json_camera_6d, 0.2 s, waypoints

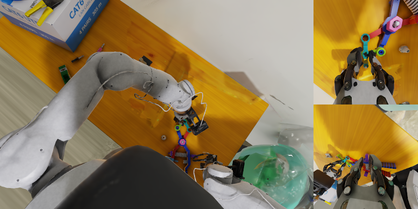R 219 245 920, 11 -2 99, -12 99 3, 16. L 133 81 1015, 20 50 84, -84 52 -12, 18. Camera 1039, 0 -25 -97
{"right": {"position": [0.219, 0.245, 0.920], "rotation": [0.986, 0.127, -0.111, -0.124, 0.992, 0.030], "gripper": 0.016}, "left": {"position": [0.133, 0.081, 1.015], "rotation": [0.499, 0.686, -0.529, -0.844, 0.525, -0.115], "gripper": 0.018}}

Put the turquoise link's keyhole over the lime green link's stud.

{"right": {"position": [0.217, 0.245, 0.920], "rotation": [0.985, 0.130, -0.110, -0.127, 0.991, 0.030], "gripper": 0.016}, "left": {"position": [0.132, 0.080, 1.015], "rotation": [0.499, 0.688, -0.527, -0.844, 0.524, -0.115], "gripper": 0.030}}
